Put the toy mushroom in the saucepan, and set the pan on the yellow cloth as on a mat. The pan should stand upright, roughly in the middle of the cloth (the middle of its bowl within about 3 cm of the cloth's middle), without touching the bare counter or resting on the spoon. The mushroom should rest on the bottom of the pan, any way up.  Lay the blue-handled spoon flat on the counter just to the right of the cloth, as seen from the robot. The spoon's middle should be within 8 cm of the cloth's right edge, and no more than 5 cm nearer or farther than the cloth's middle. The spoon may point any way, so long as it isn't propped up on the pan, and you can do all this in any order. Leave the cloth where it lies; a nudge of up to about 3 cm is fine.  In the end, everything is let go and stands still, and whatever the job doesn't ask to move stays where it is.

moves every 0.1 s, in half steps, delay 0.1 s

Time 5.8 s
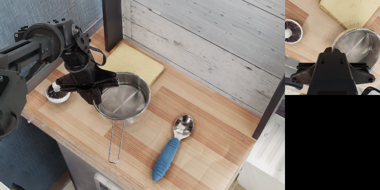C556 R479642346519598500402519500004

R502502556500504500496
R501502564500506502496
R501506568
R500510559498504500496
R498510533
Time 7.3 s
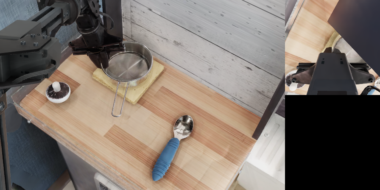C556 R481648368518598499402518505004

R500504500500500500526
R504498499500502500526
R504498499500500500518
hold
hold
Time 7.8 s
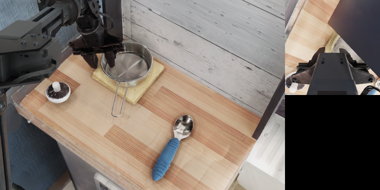C556 R481648368518598500402518505029

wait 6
R498474500
R496444501
R477440481500496502500
R461440463501492506500
R443454455501490510517
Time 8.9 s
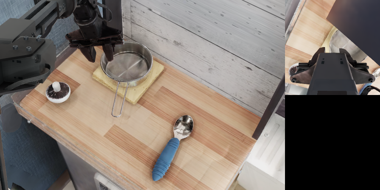C556 R479640366518598499402518505029

R437472454503490510517
R453480466505492507509
R454490472503490510500
R456498474501490510500
R458502476501490510500
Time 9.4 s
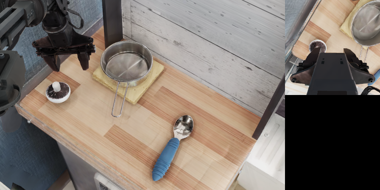C556 R467635356509600500400509499045

R470500484503494508500
R481506491501494506500
R485514494499494504500
R487518496499496504500
R487516496499496504500
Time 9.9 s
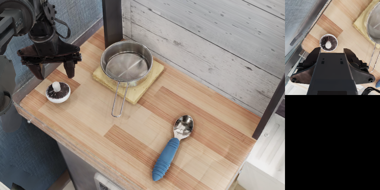C556 R462636353504600501400504495045

R489516495
R489518495498496502500
R494508499498498502500
R500498502500502502500
hold
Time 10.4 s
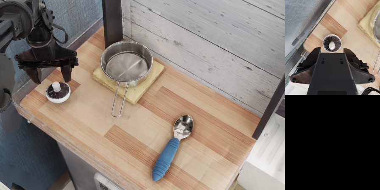C556 R460638353502600501400502494045

hold
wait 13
R504518499
R510534497
R508534497
R505532495
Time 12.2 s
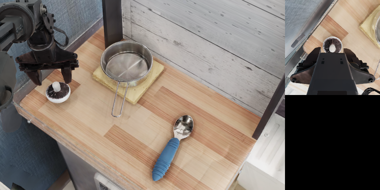C556 R460641353502600502400502493045

R506526497
R503524495
R503520495
R504516497
R500506500498500500460
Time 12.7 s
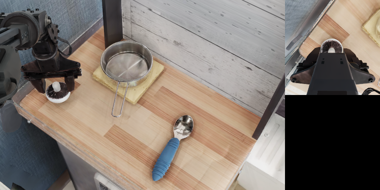C556 R460646353501600502400502493045

R496498501498500500460
R498498500498502500469
R500502498498502500488
R500482500500502500488
R500462502500502500488
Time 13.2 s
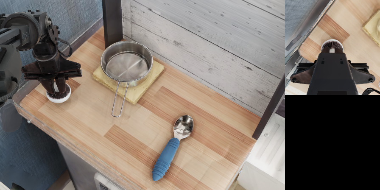C556 R460646353501600501400501493012

R498456502
R501452506
R500476500
R502496500
hold
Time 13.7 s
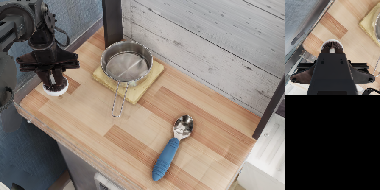C556 R460640352501600500400501493012

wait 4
R522488511498510500490
R545474520498522500490
R562470524498530500490
R568472525498532500490
R557480518498526500490
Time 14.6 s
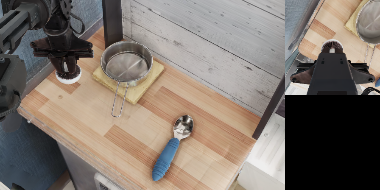C556 R468634356501600500400501506012

R559486520498526500490
R564486523498530500490
R553492517498524500490
R551500515498522500490
R555506519496526501490
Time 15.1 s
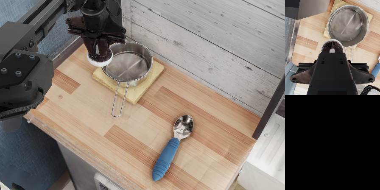C556 R481630362502600501404501526012

R560524522498528500490
R556538523502524500490
R532530512500514500490
R519532503498508500490
R510538501498506500490
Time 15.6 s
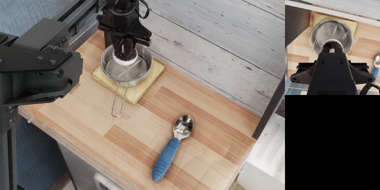C556 R492635366501600500409501542012

R510536499498506500490
R507532495496506501490
R503528495
R503528494
R501522492
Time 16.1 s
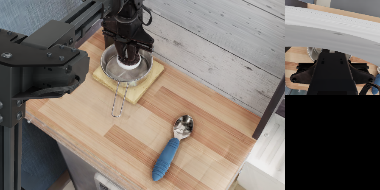C556 R493640367502600501410501544012

R501518496
R503520495
R500512498498500500520
R496502501498496500520
R498500498498498500515
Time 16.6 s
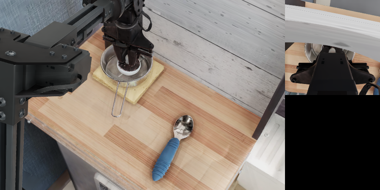C556 R493643367502600501410501544022

R498502498
hold
hold
hold
R502504498
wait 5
R502470498
R504440497502500500500
R513428476502500500500
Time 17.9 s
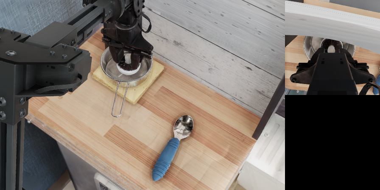C556 R492642365500600497410502544031

R520420455502500500500
R532446439504502499517
R537476430504504497517
R532490439504504497509
R531498445
